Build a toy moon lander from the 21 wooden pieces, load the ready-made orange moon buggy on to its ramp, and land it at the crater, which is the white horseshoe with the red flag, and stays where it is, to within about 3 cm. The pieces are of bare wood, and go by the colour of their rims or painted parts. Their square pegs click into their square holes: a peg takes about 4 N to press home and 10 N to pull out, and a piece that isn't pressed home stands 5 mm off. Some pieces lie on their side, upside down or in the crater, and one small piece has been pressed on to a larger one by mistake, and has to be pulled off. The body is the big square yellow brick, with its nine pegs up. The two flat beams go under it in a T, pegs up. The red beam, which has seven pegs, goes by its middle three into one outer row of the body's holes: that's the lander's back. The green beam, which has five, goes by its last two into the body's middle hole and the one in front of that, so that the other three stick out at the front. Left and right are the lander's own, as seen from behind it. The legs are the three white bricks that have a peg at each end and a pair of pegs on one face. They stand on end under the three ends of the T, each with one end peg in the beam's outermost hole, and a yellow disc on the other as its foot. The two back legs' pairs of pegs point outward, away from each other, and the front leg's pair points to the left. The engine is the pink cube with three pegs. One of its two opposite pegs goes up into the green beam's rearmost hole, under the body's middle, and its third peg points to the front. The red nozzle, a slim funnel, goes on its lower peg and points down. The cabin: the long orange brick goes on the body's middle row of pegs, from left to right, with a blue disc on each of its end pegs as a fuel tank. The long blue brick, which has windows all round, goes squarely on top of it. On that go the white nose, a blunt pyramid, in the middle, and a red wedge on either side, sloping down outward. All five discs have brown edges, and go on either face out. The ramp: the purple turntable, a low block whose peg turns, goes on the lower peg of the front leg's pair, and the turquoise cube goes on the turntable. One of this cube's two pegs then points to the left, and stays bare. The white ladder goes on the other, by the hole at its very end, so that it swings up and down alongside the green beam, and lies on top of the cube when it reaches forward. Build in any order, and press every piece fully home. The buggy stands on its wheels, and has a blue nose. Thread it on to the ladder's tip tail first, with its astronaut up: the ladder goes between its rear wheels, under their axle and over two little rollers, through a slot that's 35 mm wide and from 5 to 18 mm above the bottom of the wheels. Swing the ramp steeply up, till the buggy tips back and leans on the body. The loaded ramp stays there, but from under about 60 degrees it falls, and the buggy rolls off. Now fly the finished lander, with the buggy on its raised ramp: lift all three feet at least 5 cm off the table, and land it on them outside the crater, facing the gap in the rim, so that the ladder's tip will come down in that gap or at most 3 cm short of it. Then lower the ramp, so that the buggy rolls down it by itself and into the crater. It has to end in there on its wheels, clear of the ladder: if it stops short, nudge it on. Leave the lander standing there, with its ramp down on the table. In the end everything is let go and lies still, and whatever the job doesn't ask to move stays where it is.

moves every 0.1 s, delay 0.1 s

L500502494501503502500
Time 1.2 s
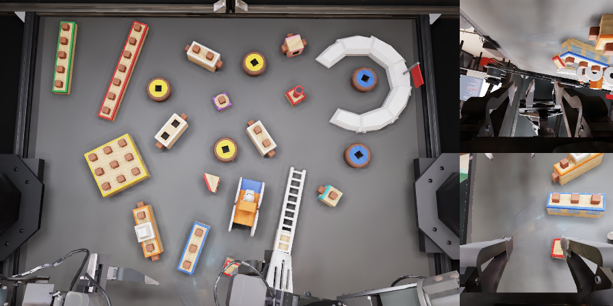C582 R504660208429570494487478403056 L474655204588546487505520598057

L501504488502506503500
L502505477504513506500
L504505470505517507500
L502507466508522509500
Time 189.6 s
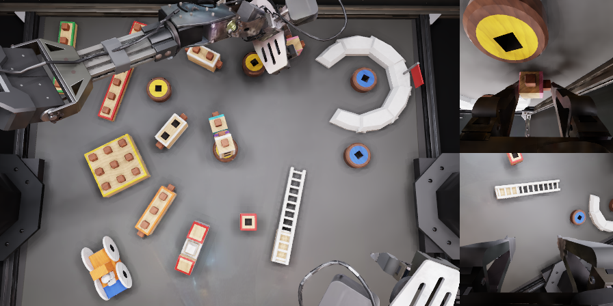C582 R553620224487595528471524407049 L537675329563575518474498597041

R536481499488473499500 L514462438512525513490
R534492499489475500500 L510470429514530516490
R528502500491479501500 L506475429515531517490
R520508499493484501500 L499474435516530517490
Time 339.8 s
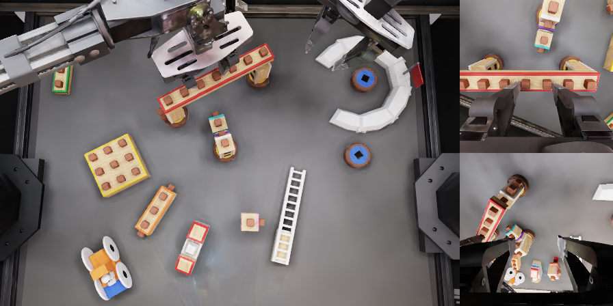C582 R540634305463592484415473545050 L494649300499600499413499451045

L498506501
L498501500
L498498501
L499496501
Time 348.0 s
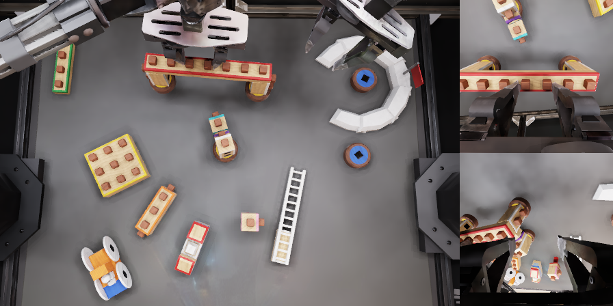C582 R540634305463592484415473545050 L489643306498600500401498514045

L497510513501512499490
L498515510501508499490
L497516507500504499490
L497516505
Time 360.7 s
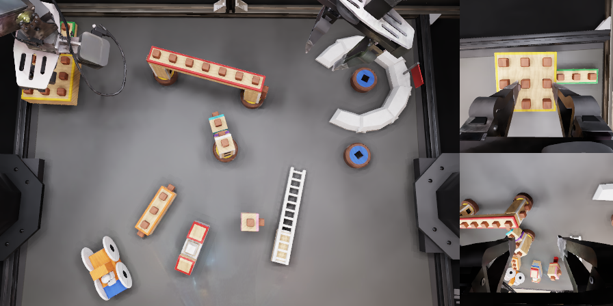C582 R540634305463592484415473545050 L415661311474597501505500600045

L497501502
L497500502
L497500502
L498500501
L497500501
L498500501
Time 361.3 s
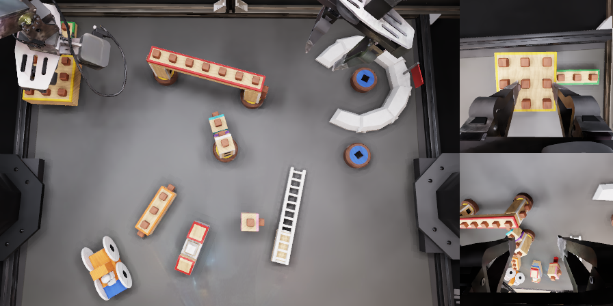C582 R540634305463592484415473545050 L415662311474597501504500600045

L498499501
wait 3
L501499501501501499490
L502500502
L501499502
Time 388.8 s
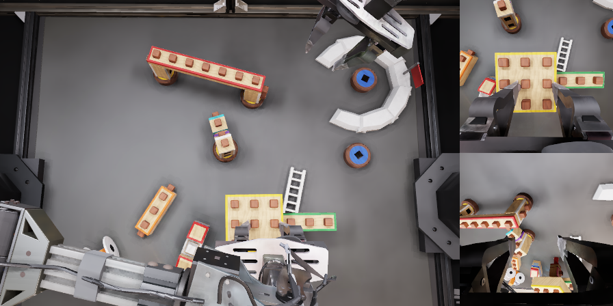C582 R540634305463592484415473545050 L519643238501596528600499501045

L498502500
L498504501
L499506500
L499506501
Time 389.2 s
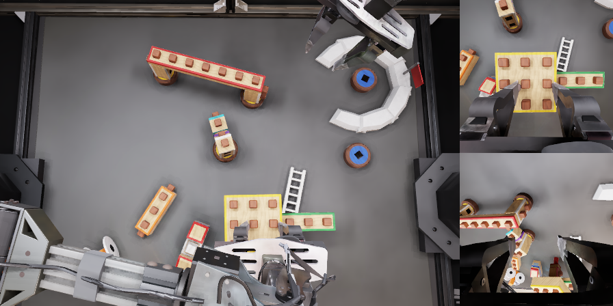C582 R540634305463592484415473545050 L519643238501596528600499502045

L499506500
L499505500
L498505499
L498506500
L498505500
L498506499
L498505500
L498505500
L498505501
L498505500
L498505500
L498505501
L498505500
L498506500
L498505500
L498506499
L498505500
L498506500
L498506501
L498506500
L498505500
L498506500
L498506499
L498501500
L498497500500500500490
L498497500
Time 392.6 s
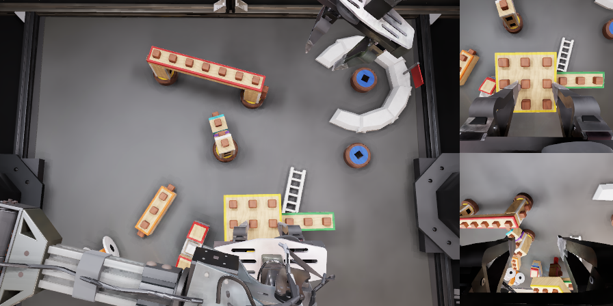C582 R540634305463592484415473545050 L518643238500596528600499502045

L500505500
L500505499
L500505499
L500505499
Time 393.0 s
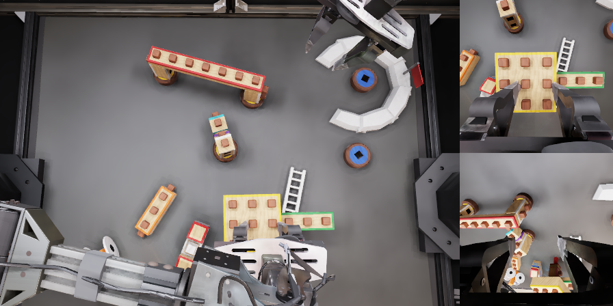C582 R540634305463592484415473545050 L518643238499596528600500503045

L500505499
L500504500
L500505500
L499505500
L499505499
L499505499
L499505500
L500505499
L500500499500500499490
L499495499
L500495500
L500496500500500499490
L501497500
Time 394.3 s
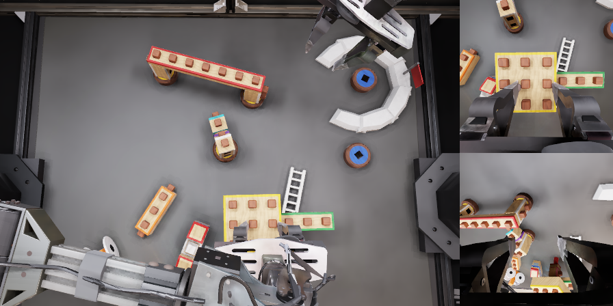C582 R540634305463592484415473545050 L518643238499596528600500503045

L501497500
L501499501
L501502500
L500504501500500501490
L499505500
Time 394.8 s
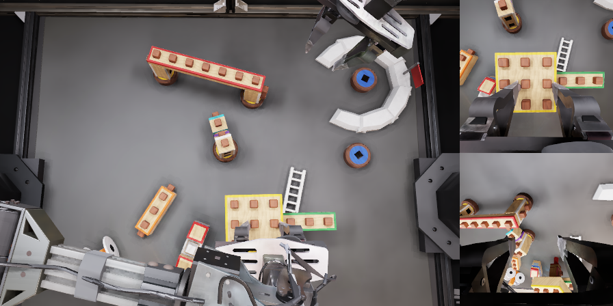C582 R540634305463592484415473545050 L519643238501596528600499502045

L498505500
L499505500
L499504500
L499506500
L499505501
L499506499
L499505500
L499505500
L499504500
L499504499
L499504500
L499505500
L499505500
L499504500
L499504499
L499505500
L500501501
L500498502500500500490
L500497501
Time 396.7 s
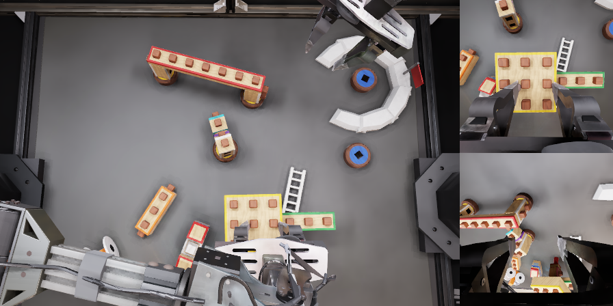C582 R540634305463592484415473545050 L519643238500596528600499503045

L501497502
L501497502
L501497501
L501498501
L501497501
L501497502
L501497502
L500498502
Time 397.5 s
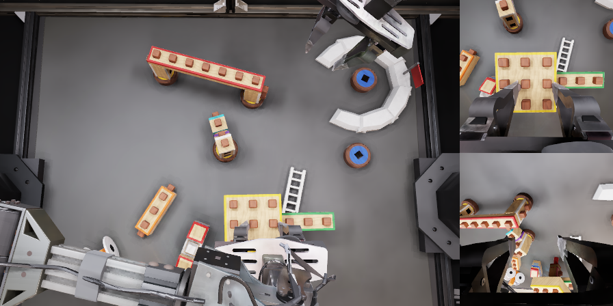C582 R540634305463592484415473545050 L519643238500596528600500502045

L500498502
L501498501
L501498501
L501497500
L500498500
hold
L500498500
hold
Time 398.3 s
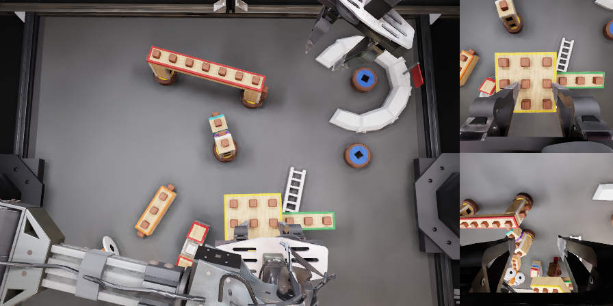C582 R540634305463592484415473545050 L519643238500596528600500502045

hold
hold
hold
hold
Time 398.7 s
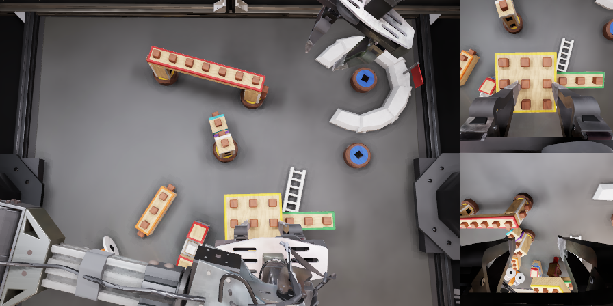C582 R540634305463592484415473545050 L519643238500596528600500502045

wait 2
L500498498
L499497496
L500497496
L500497497
L500498497
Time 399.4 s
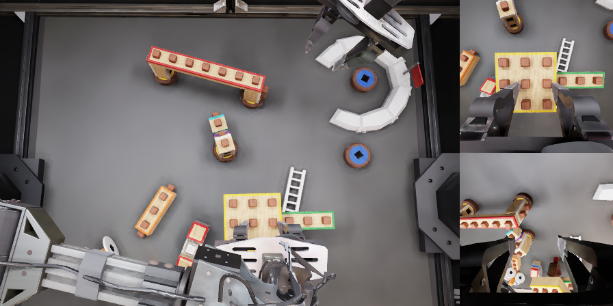C582 R540634305463592484415473545050 L518643238499596528600500503045

L501500498500501500490
L500501497
L500503497
L500504497501501501490
L499505497
L499506498
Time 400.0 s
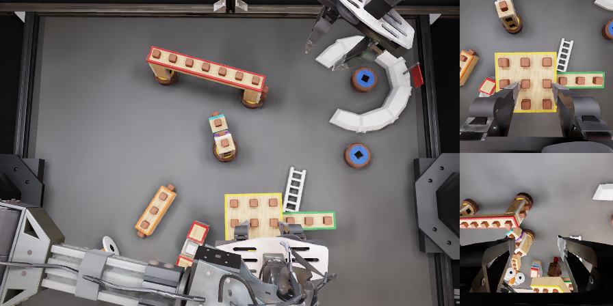C582 R540634305463592484415473545050 L519643238500596528600499503045

L500505497
L499505496
L499506496
L499506496
L499506496
L499505497
L499504499
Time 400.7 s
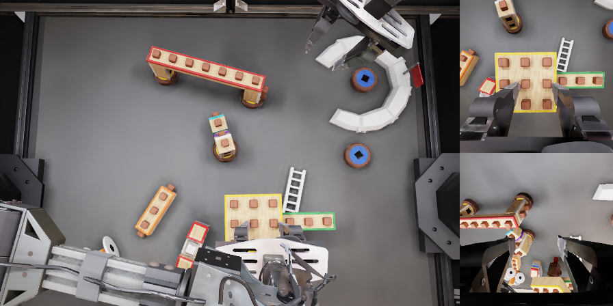C582 R540634305463592484415473545050 L519643237500596528600500502045

L499504499
L499504499
L499504499
L500504499
L499503499
L499503499
L499503500
L499503499
L500503500
L499503500
L499503500
L500503499
L500502500
L499503500
L500503500
L500498500
L500493500499500499490
L500493499
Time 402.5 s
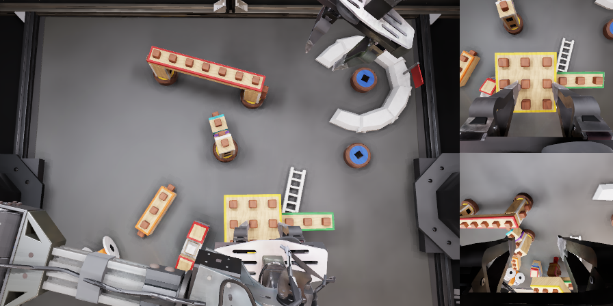C582 R540634305463592484415473545050 L518643237499596529600501502045

L500494499
L500494498
L499494498
L499495499
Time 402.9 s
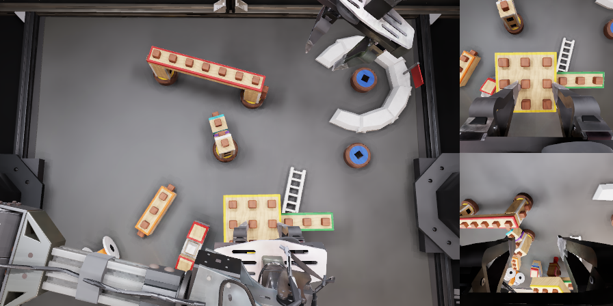C582 R540634305463592484415473545050 L518643237499596529600500502045

L500495498
L500497498499500500490
L500499498
L501502498
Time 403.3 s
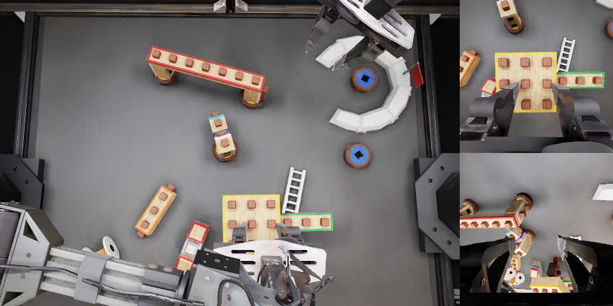C582 R540634305463592484415473545050 L518643237499596529600501502045

L501504499500500501490
L501503499
L501503498
L502502499
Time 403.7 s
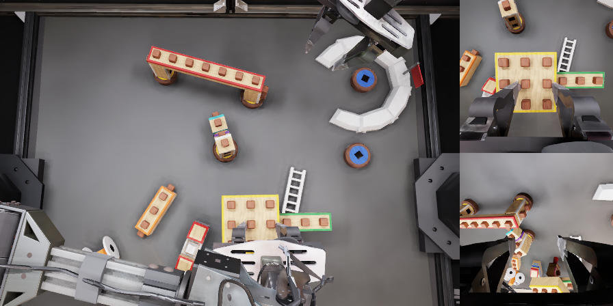C582 R540634305463592484415473545050 L518643237498596529600501502045

L502502499
L502502499
L502503499
L502503499
L502503499
L502503499
L502502499
L502502499
L502502499
L502502498
L502502498
L502502499
L502503499
L502502499
L502503499
L502502499
L502503498
L501503498
L501502499
L502503499
L502503499
L501498499499501499490
L501493499499500498490
L502494499499501498490
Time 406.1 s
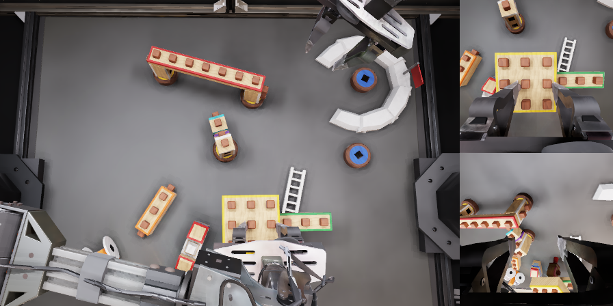C582 R540634305463592484415473545050 L518643237498596529600501502045

L502494499500502498490
L502495498
L502495499
L501497498500501499490
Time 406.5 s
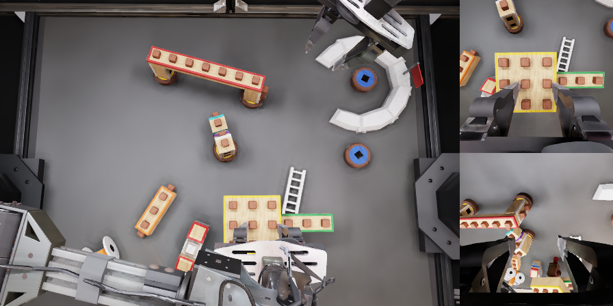C582 R540634305463592484415473545050 L518643237499596529600501501045

L500500499
L500501499500501500490
L500502498
L500502499
L500501499
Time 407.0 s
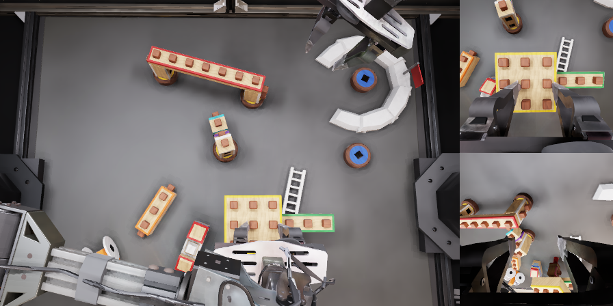C582 R540634305463592484415473545050 L519643237500596529600500500045

L500502500
L499502498
L499502499
L499502498
L500502499
L500503498
L500503499
L499502499
L499502498
L500502499
L500503499
L500502498
L500495498
L500488499
L496472498499498499490
L493457500498495496490
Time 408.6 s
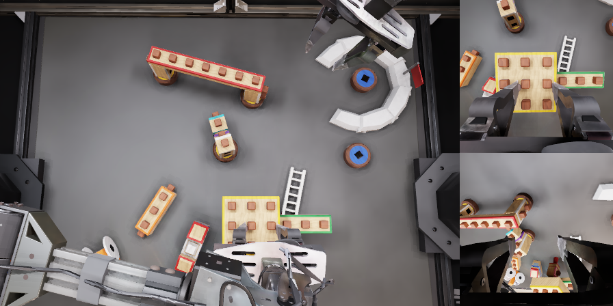C582 R540634305463592484415473545050 L517642236497596528600503501045

L481441501496488491490
L470428502495482486490
L459426504493478483490
L451435505493477484490
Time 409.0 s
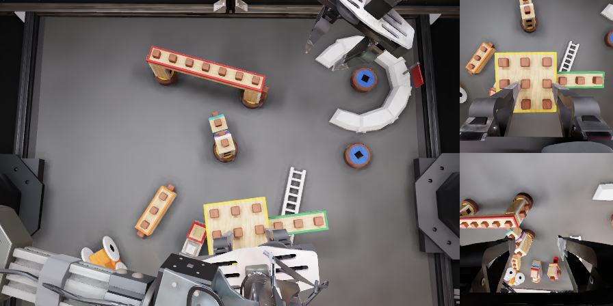C582 R540634305463592484415473545050 L506624236502597522597493524045

L452448505493479486490
L454458505493481487490
L460467504494484489490
L465473504494486490490
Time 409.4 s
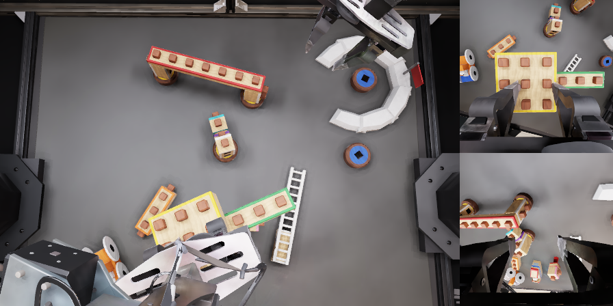C582 R540634305463592484415473545050 L492613236509598517588485544045

L470480504495489492490
L475483504496490493490
L480486504497492495490
L484489504497493495490
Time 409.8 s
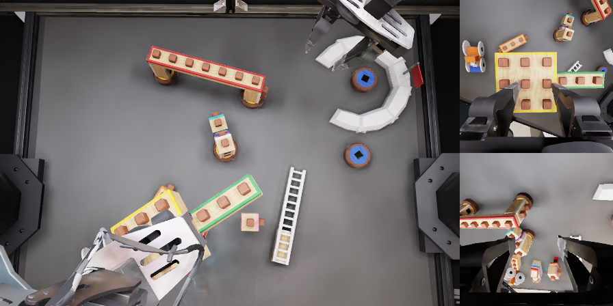C582 R540634305463592484415473545050 L482608236513598513581482556045

L489491503498495496490
L492491503499496496490
L496493504500497497490
L498493504500499497490
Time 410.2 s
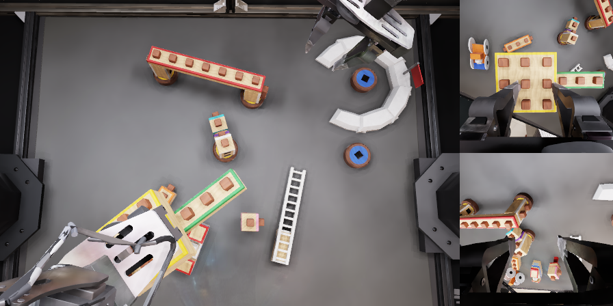C582 R540634305463592484415473545050 L479607236514598512578482560045

L500494503
L500494503
L500494503
L501493503
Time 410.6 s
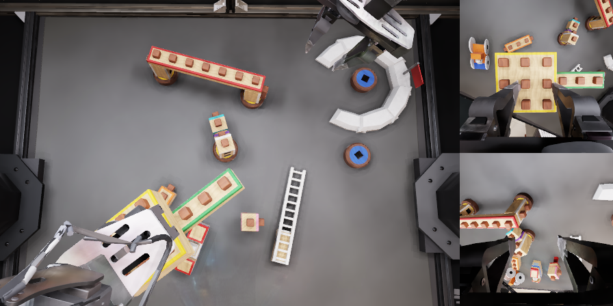C582 R540634305463592484415473545050 L479607236515598512578481560045

L501495503
L501495503
L501496502
L501497501
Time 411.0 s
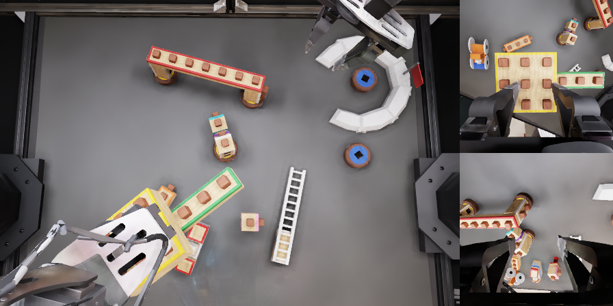C582 R540634305463592484415473545050 L479606237516598512578480560045

L501499501
L502498500
hold
hold
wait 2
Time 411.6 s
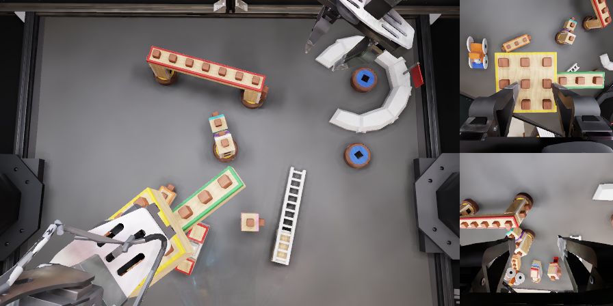C582 R540634305463592484415473545050 L479606237517598512578480560045

hold
L507502501502502502490
L514505501503505503490
L527511500505511505490
L537515500507514507490
L549523499509519509490
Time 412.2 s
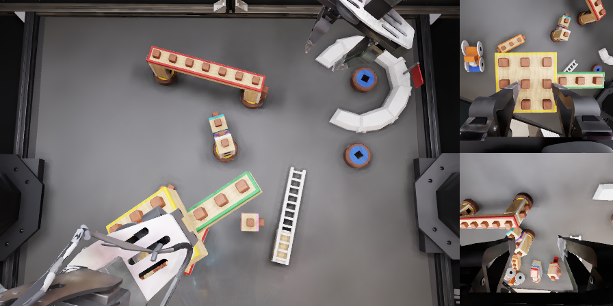C582 R540634305463592484415473545050 L487607237514598515585480549045

L556530499511523511490
L555538500511524512490
L552541500510523513490
L543540499508519511490
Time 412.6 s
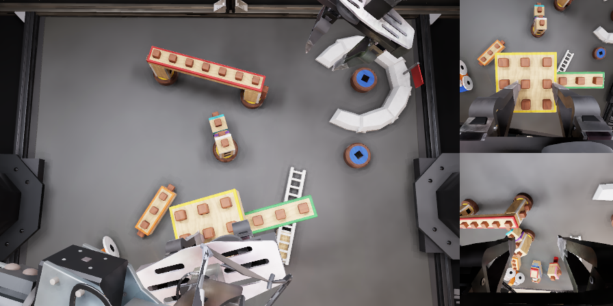C582 R540634305463592484415473545050 L507619237507597524597489519045

L534539500507516510490
L525535500505513507490
L518533500504510506490
L511527500503506504490
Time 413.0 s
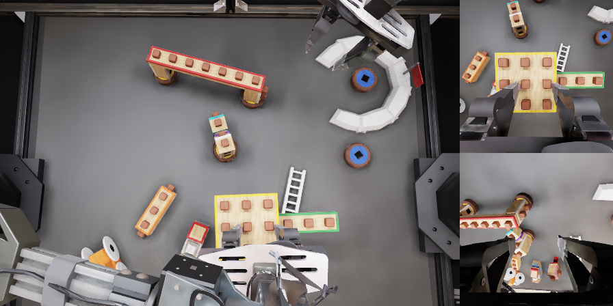C582 R540634305463592484415473545050 L517632238501596529600498501045

L507525499502504502490
L503519499
L499519499
L497515499
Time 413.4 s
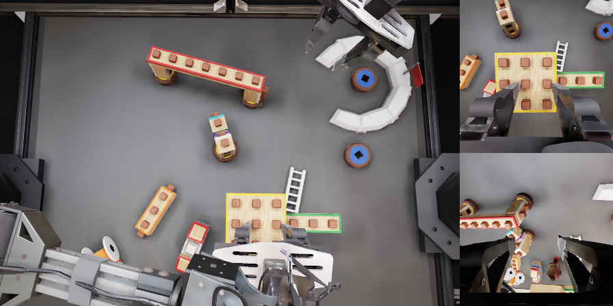C582 R540634305463592484415473545050 L519639238502595530600499498045

L497511499
L496506499
L496504499
L496501499
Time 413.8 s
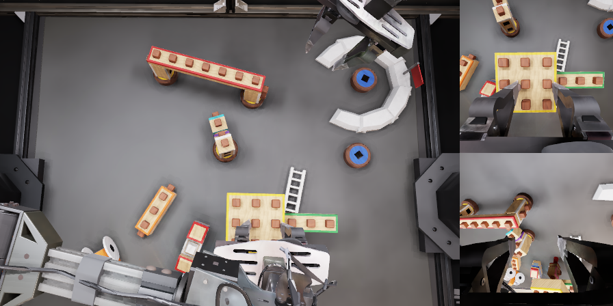C582 R540634305463592484415473545050 L519642238502595530600499498045

L496500499
L496500499
L497499499
L497499498
L498499499
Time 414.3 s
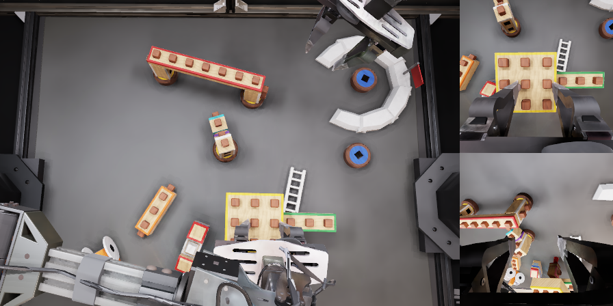C582 R540634305463592484415473545050 L519643238500595531600500498045

L499498499
L499497498
L500496498
L499496500
L500497499
L500498499
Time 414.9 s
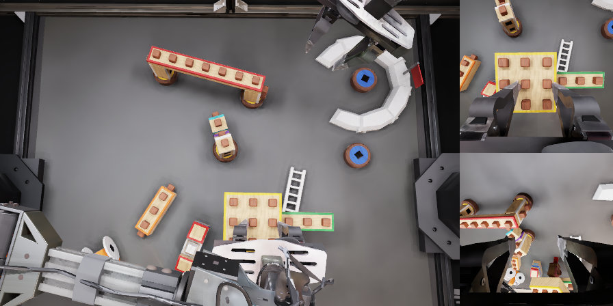C582 R540634305463592484415473545050 L518642238500595531600500498045

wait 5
L500500497
L500500497500501500490
L500500498
hold
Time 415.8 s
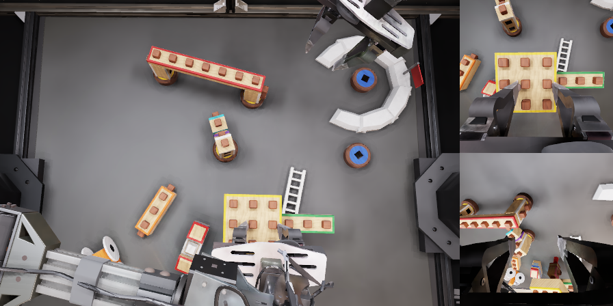C582 R540634305463592484415473545050 L518642237501595531600500498045

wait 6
L501500501
L501501502499499500490
L501500502
L501500502
L501500502
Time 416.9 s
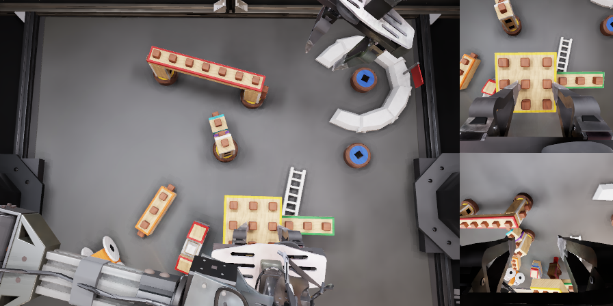C582 R540634305463592484415473545050 L518642237501595530600500497045

L501500503
L501503503500499501490
L501506502
L500508501
L500510501500500502490
L500510501
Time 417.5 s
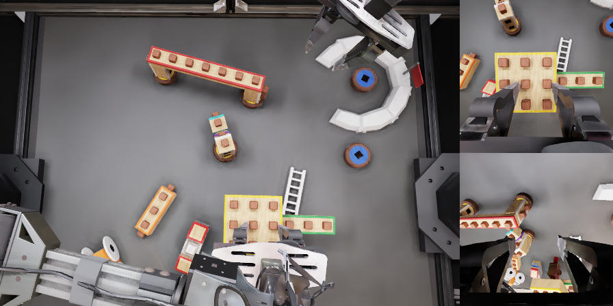C582 R540634305463592484415473545050 L518642237501595530600500498045

L500509501
L500509503
L500510502
L500510502
L500510501
L500508501
L500504501
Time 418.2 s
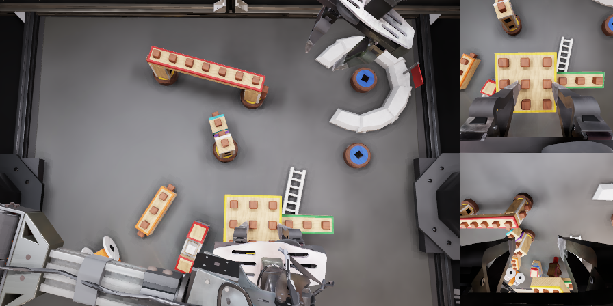C582 R540634305463592484415473545050 L518644237499595530600501498045

L500503500
hold
hold
hold
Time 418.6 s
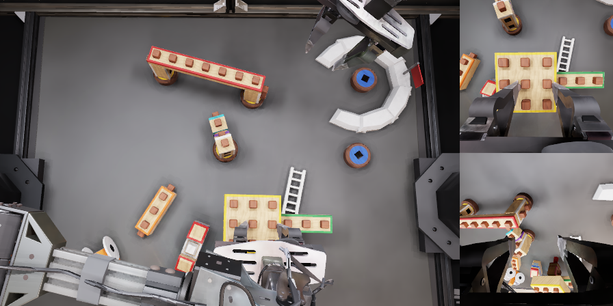C582 R540634305463592484415473545050 L518644237499595530600502498045

hold
L500504500
L500507499
L499509500
L497510500
L496512500499500501490
L496511500
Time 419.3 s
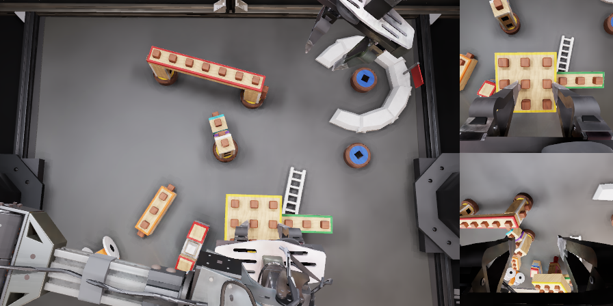C582 R540634305463592484415473545050 L519646237500595530600501497045

L497511500
L497510500
L498510500
L498509500
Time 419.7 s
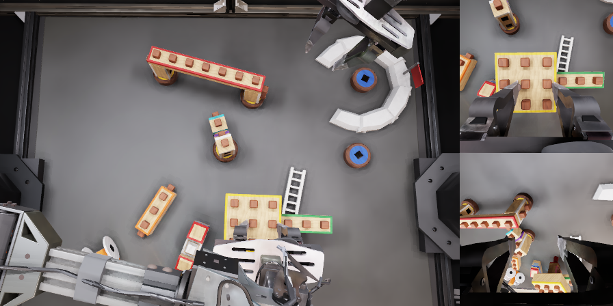C582 R540634305463592484415473545050 L519646237501596530600500496045

L498509500
L497510500
L497510499
L497510499
L498509500
L498510500
L497509499
L497510499
L497510499
L498510500
L498510499
L497510499
L498509500
L497509499
L498510500
L498509500
L498509500
L497510499
L497510500
L497509499
L497510499
L499497500500499500490
L501485501
L496472506
L492463510500498499490
L484466518500495499490
L477466525500493497490
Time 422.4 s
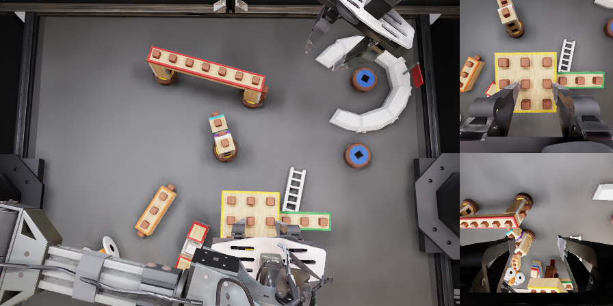C582 R540634305463592484415473545050 L516639240498595530600503499045

L472469528500492497490
L478478520500494498490
L476485519500494498490
L470489520500493499490
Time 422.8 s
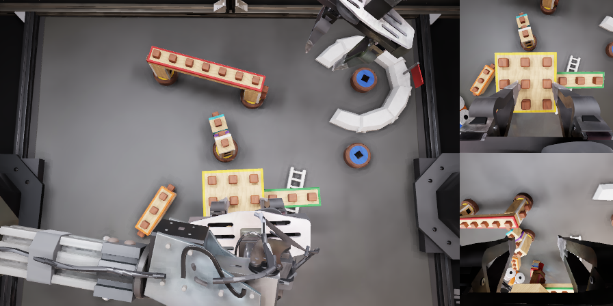C582 R540634305463592484415473545050 L509633248497596529600502506045

L465489524500492499490
L473490520500493498490
L472493517500494498490
L467495516500494499490
